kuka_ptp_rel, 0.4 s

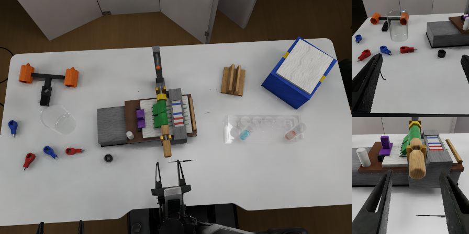R joints 75 134 -49 -79 -72 8, 260 44 120, 100 6 0, 6 -100 -5, 51. L joints 0 1 0 2 -2 2, 119 325 147, 100 -4 -2, -4 -100 -3, 94. Camera 159 29 895, 30 -2 -95, -6 -100 0

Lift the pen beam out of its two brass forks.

R: PTP_REL {A1 -5.69, A2 3.12, A3 -4.62, A4 -0.18, A5 5.05, A6 -2.07}
R: GRIP(49.8)
